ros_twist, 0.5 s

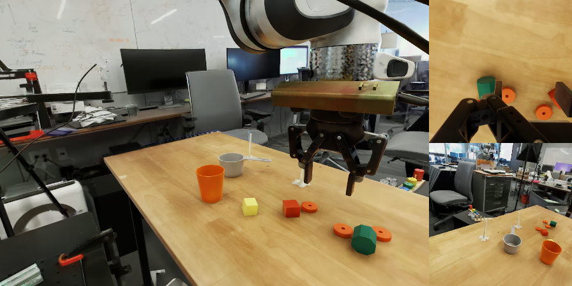R 545 -138 141, 1 1 -100, -28 96 1, 64. Camera 198 -342 337, 50 81 -30, 84 -54 -5

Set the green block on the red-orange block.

twist: {linear: {x: 0.075, y: -0.040, z: -0.076}, angular: {x: -0.03, y: 0.03, z: 0.14}}
gripper: {position: 0.064}
